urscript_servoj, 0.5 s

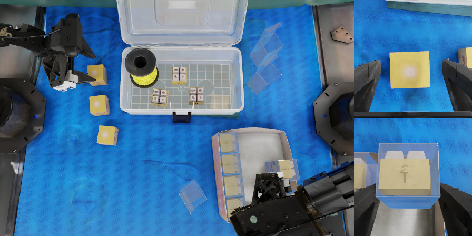R joints 32 21 7 18 99 -157, -212 -235 117, 6 -66 -75, -100 -9 0, 50. L joints 41 -24 64 -36 29 65, 120 236 83, 6 -51 -86, -100 -8 -2, 55. Camera -138 10 678, 20 0 -98, 1 -100 0
servoj([0.5581, 0.3710, 0.1267, 0.3120, 1.7291, -2.7433]) # right
rq_move(49) # right
servoj([0.7069, -0.4142, 1.1083, -0.6286, 0.5101, 1.1308]) # left
rq_move(29) # left

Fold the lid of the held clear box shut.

servoj([0.5474, 0.3953, 0.1243, 0.3238, 1.7413, -2.7443]) # right
rq_move(93) # right
servoj([0.7163, -0.3887, 1.1179, -0.6353, 0.5064, 1.1255]) # left
rq_move(28) # left
